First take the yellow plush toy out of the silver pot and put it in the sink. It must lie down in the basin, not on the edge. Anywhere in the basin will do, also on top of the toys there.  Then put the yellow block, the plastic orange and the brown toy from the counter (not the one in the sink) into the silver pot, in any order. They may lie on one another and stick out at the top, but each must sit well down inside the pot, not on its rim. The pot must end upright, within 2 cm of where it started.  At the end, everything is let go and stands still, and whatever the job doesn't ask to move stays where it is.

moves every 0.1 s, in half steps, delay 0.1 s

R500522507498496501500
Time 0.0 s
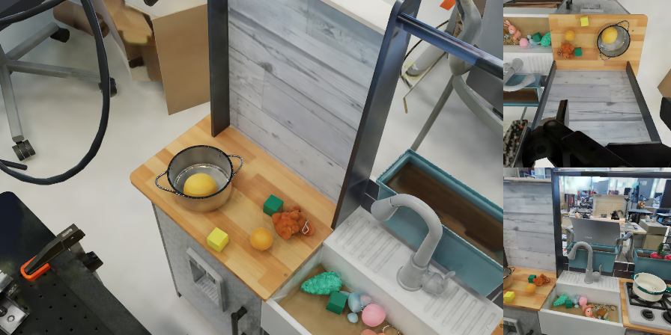C554 R466584368518597515425504567088e385514261

R503546515497492502500
R504572524495488503500
R508588533494484502500
R507592536494482502500
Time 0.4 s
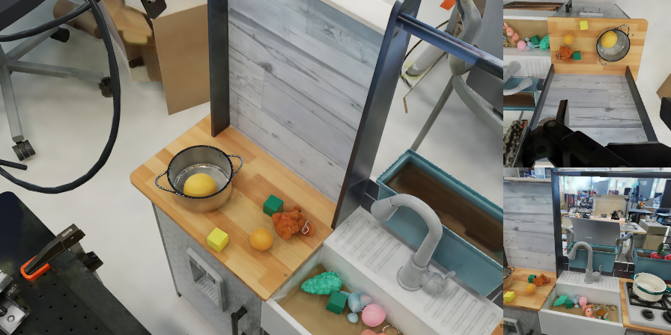C554 R466592370516598513423504564088e388513263

R508594538494480502500
R510592537494480502500
R510590537494480502500
R509564528496486501500
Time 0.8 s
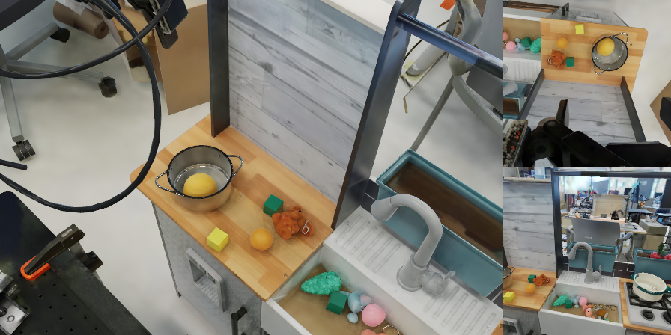C554 R467607375512599511418504557088e394513270

R509564528494486499495
R510568529494484499495
R511578534494480499500
R512560528494484499500
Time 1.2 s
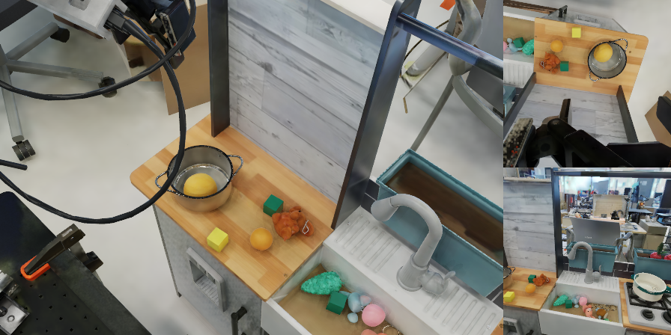C554 R467618378510599509415504552083e399514276

R513564530494484499500
R515568533494484499500
R515576540494482499500
R516558535496486501500
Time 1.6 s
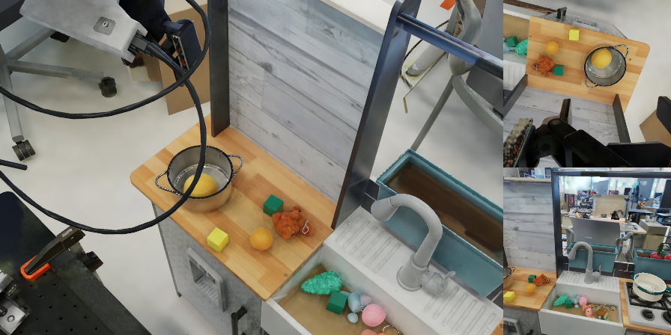C554 R467629381509599507411505546083e405516283

R516564538496484501500
R517568539496482501500
R516580542494480499500
R515560536496486501500
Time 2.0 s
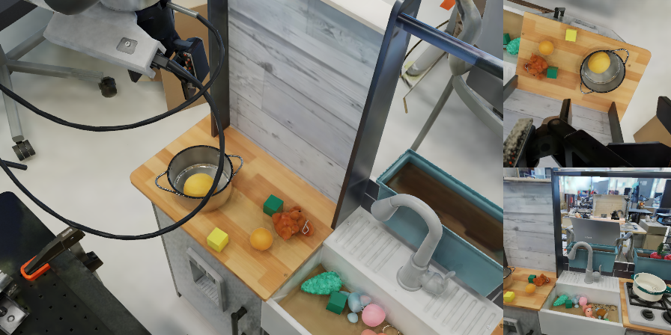C554 R468639384506600504408504540083e410519290

R516566538496486501500
R517570539496484501500
R517580544494480499500
R516562538497484499500
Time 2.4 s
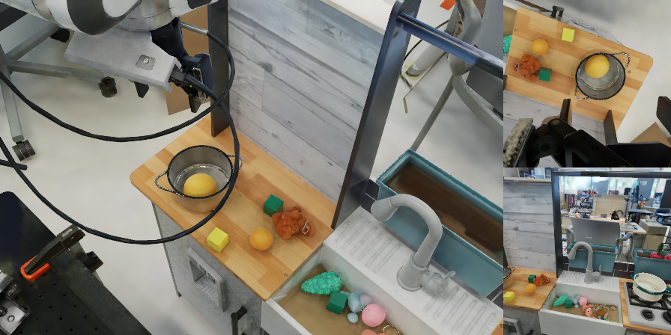C554 R468650387505600502406504534083e416523297

R515566540496484501495
R518570541496484501495
R517580544496482501500
R516564538497484499500
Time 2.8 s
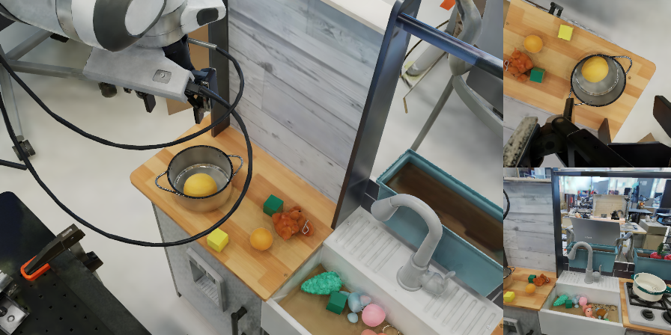C554 R469661391503600499404503528078e422529304

R517570539497484499500
R518572541496484501500
R517582544496482501500
R517564539497484499500
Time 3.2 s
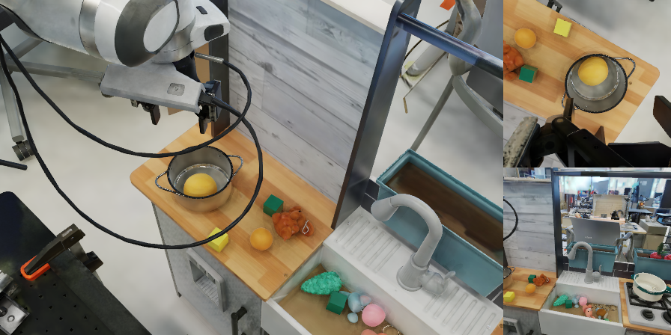C554 R469671394501600497402502521078e426535311

R517570539496484501500
R520574540494484499500
R520584544494482499500
R519566535494484499500
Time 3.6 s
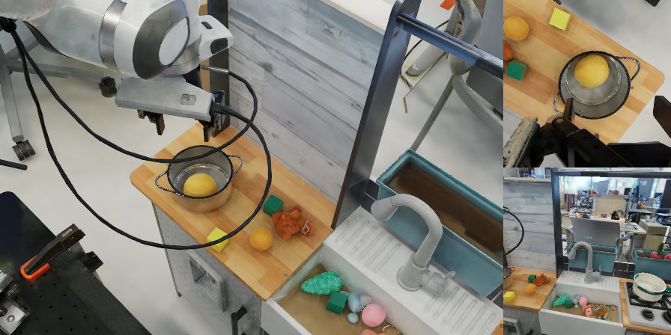C554 R469682398500600495401501515078e430543317

R519566535494484499500
R521560532494486499500
R520556530494486499500
R519550525494488499500
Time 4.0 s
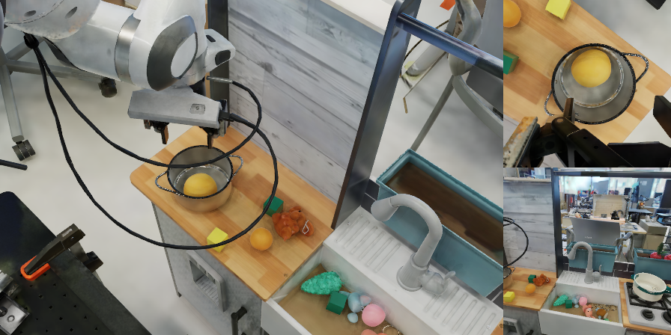C554 R470692402499600493400500509078e433551322

R519542521494488499500
R518534519493490497500
R517526515493490497500
R516522513493492497500
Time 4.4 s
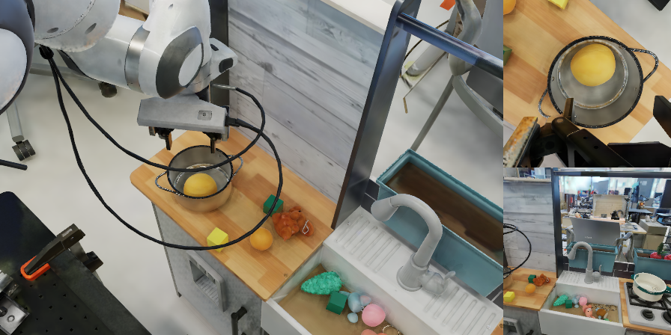C554 R470698404499600492400499506078e435557325

R515518512493492497500
R517518510493492497500
R516518509495492496500
R516516509495492496500
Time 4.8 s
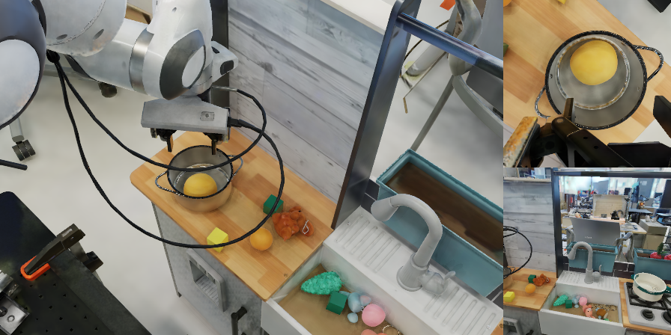C554 R470701406498600491400499504078e436561327

R516510506495494496500
R515504504496494498500
R516500502495494496500
R514498500495496496500
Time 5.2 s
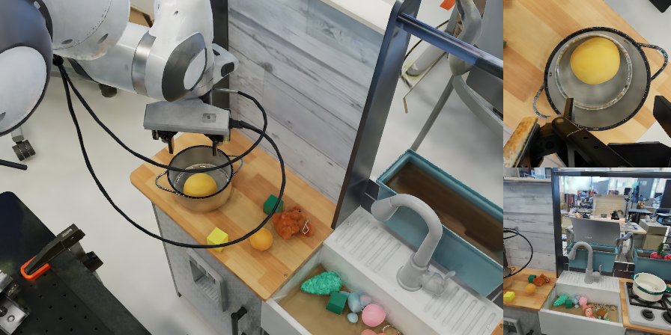C554 R470703406498600491400499503078e436562328

R514498500495496496500
R511498502
R507500503
hold
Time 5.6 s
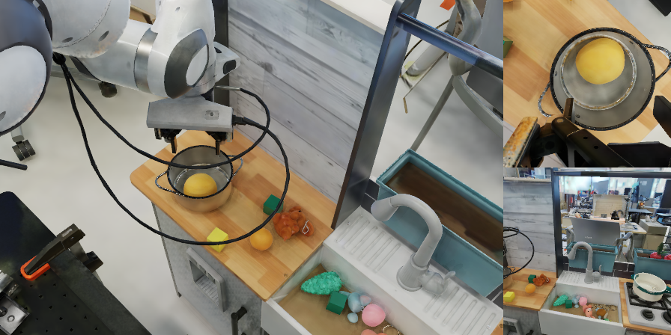C554 R472702406500599489400500502078e436563328

hold
hold
hold
hold
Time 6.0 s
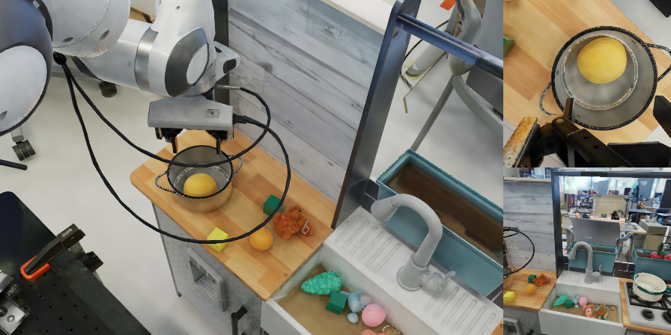C554 R472702406500599489400500501078e436564329

hold
R503516493501506502495
R505534489501510502495
R506556487501514502495
R506572487503516501500
R503576493504514499500
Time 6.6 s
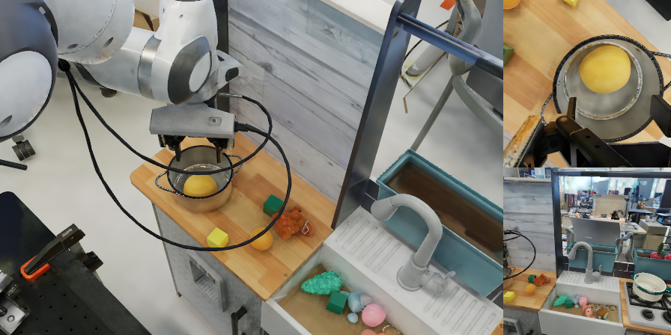C554 R473708403500599487400500504072e436566329

R501576497506510501500
R500566500507508500500
R499558503507508500500
R497546499506506498500
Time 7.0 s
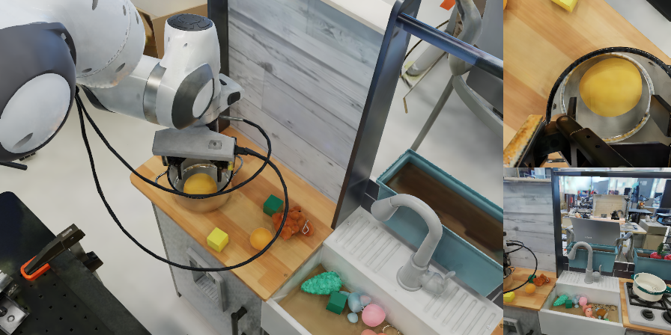C554 R473718401499599487400500505072e438572331

R498538497506506498500
R498522501506506498500
R501512504506506498500
R500504507506506498500
